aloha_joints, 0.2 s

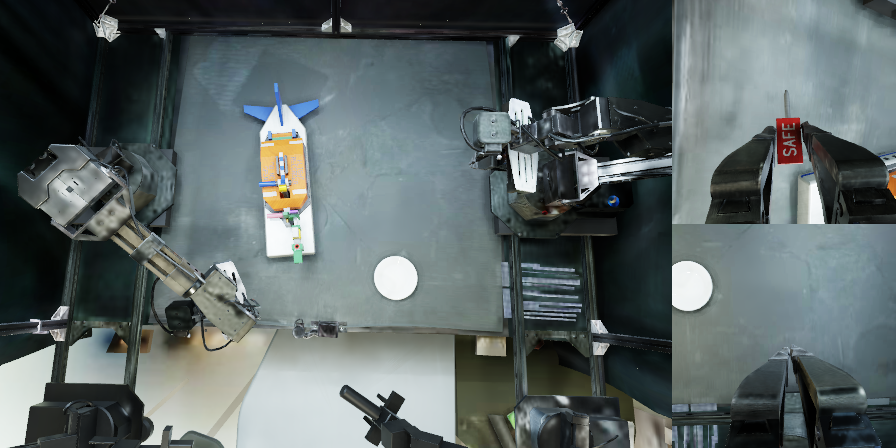R joints -1 -50 41 0 69 1, -2 -263 255, -1 48 -88, 100 0 -1, 0. L joints -42 25 3 -2 93 125, -224 218 84, 32 40 -86, 90 15 40, 19. Camera -248 -16 963, 18 0 -98, 3 -100 0
[-0.731, 0.431, 0.049, -0.036, 1.622, 2.175, 0.30, -0.010, -0.881, 0.717, 0.009, 1.213, 0.009, 0.00]

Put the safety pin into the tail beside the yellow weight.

[-0.721, 0.348, 0.052, 0.149, 1.551, 1.961, 0.00, -0.010, -0.881, 0.717, 0.009, 1.213, 0.009, 0.01]
